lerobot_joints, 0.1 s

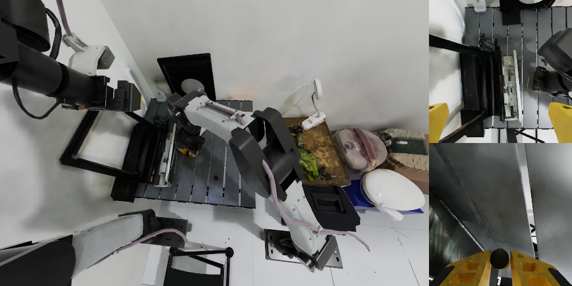R joints 48 136 114 -64 -19 64, 276 160 46, -20 26 -94, -28 -94 -20, 16. L joints 13 78 99 -84 6 12, 276 282 317, 46 1 -89, 1 -100 -1, 94. Camera 43 -2 580, 46 10 -88, 10 -99 -7
{"right_j1.pos": 47.8, "right_j2.pos": 135.9, "right_j3.pos": 113.8, "right_j4.pos": -64.1, "right_j5.pos": -18.6, "right_j6.pos": 63.9, "right_grip.pos": 17, "left_j1.pos": 13.0, "left_j2.pos": 77.7, "left_j3.pos": 98.8, "left_j4.pos": -84.4, "left_j5.pos": 5.5, "left_j6.pos": 11.7, "left_grip.pos": 100}

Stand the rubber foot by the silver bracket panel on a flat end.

{"right_j1.pos": 49.3, "right_j2.pos": 129.2, "right_j3.pos": 104.7, "right_j4.pos": -55.8, "right_j5.pos": -11.7, "right_j6.pos": 56.3, "right_grip.pos": 0, "left_j1.pos": 13.0, "left_j2.pos": 77.7, "left_j3.pos": 98.8, "left_j4.pos": -84.4, "left_j5.pos": 5.5, "left_j6.pos": 11.7, "left_grip.pos": 100}
